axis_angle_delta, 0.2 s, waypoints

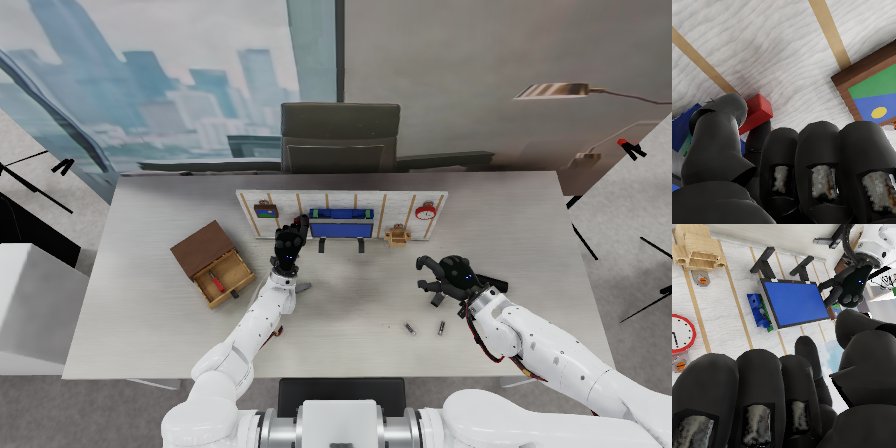R 358 -206 279, 5 85 -52, -99 -2 -14, 24, tips -18 -132 192, -8 -160 191, -19 -118 105, -9 -115 98, 5 -116 88. L 579 105 161, 90 -36 -27, 31 6 95, 12, tips -11 145 196, -9 160 188, -13 122 113, 1 121 103, 13 122 91. Camera 22 -5 1233, 45 1 -89, -2 -100 -2

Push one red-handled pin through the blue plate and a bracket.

right position: 0.0 0.0 0.0; gripper: 2.5; thumb: 0.1 0.0 0.0; index: 0.0 0.1 0.0
left position: 0.0 0.0 0.0; gripper: 2.5; thumb: -0.6 -0.5 0.3; index: -0.3 0.4 0.3; ring: 0.0 0.0 0.0; little: 0.0 0.0 0.0
